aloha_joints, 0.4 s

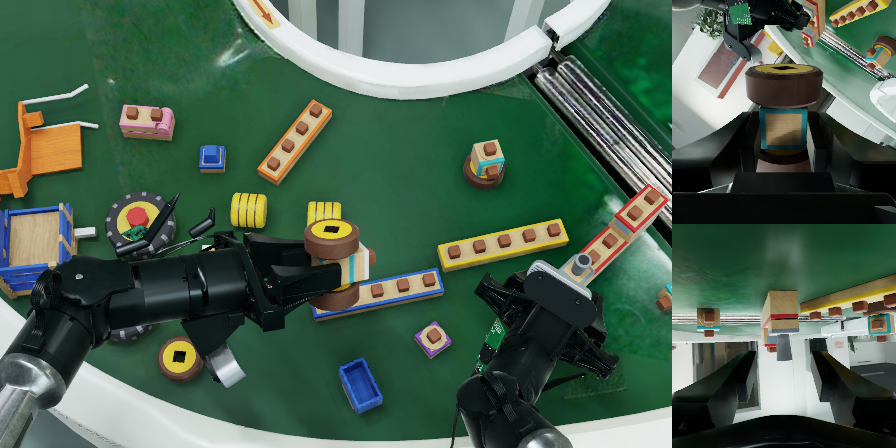R joints 41 111 -59 94 -52 -47, 431 -163 75, 83 -34 -44, 40 91 6, 52. L joints -3 83 -53 -87 57 -108, 337 95 232, 45 -86 -26, 64 51 -57, 31. Camera 10 22 1019, 42 9 -90, 20 -98 0
[-0.058, 1.457, -0.923, -1.513, 0.987, -1.886, 0.44, 0.719, 1.938, -1.034, 1.632, -0.903, -0.822, 0.73]

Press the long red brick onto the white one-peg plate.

[-0.058, 1.457, -0.923, -1.512, 0.987, -1.886, 0.00, 0.610, 2.023, -1.123, 1.602, -0.825, -0.872, 0.73]
